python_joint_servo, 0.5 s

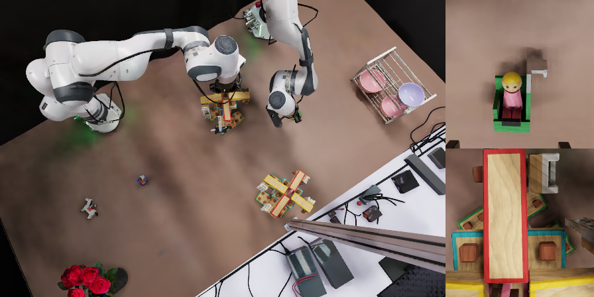R joints 24 22 42 -97 -16 112 -83, 314 32 286, 0 0 -100, 44 90 0, 6. L joints -61 30 30 -118 17 131 54, 516 337 87, 8 49 -87, -99 15 -1, 68. Camera 724 -233 1329, -19 12 -97, 53 85 0
right.servo_j([0.414, 0.381, 0.736, -1.697, -0.275, 1.962, -1.453])
right.gripper.move(0.006)
left.servo_j([-1.062, 0.517, 0.530, -2.052, 0.301, 2.294, 0.939])
left.gripper.move(0.068)

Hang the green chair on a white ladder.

right.gripper.move(0.000)
left.servo_j([-1.033, 0.580, 0.519, -2.055, 0.294, 2.360, 0.936])
